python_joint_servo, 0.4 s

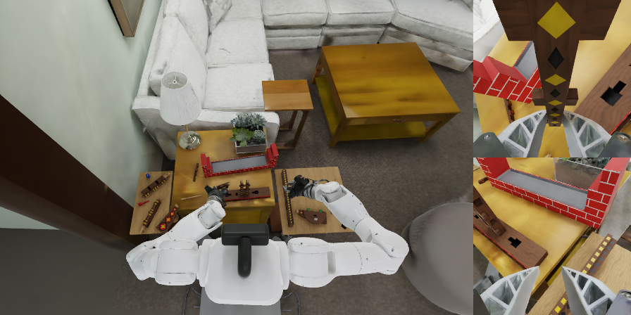R joints -68 -15 37 -95 58 13 26, 425 -253 152, 46 53 -71, 67 -74 -12, 31. L joints 86 -48 -40 -115 -23 57 31, 426 131 113, 71 1 -70, -52 -67 -54, 14. Camera -98 8 1389, 50 1 -87, 0 -100 -1
right.servo_j([-1.181, -0.256, 0.638, -1.666, 1.004, 0.231, 0.449])
right.gripper.move(0.031)
left.servo_j([1.494, -0.844, -0.703, -2.011, -0.406, 0.995, 0.538])
left.gripper.move(0.014)

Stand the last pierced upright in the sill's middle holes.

right.servo_j([-1.210, -0.220, 0.620, -1.631, 0.895, 0.053, 0.487])
right.gripper.move(0.030)
left.servo_j([1.604, -1.043, -0.805, -1.981, -0.574, 0.924, 0.770])
left.gripper.move(0.000)
